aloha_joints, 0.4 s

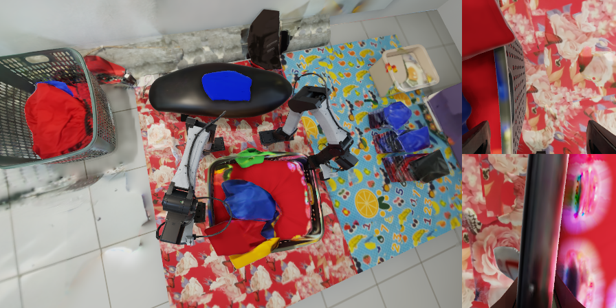R joints -145 71 52 -60 21 27, -222 -298 315, -34 19 -92, -7 97 23, 17. L joints 157 93 102 -82 -13 -12, -323 313 450, -34 -9 -93, 13 98 -15, 69. Camera -214 241 1160, 15 -16 -98, -17 -98 13
[2.732, 1.624, 1.782, -1.439, -0.224, -0.217, 0.70, -2.532, 1.243, 0.907, -1.047, 0.360, 0.469, 0.17]

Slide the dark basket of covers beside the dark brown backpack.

[2.732, 1.624, 1.782, -1.439, -0.224, -0.217, 0.70, -2.504, 1.285, 0.994, -1.000, 0.449, 0.547, 0.00]
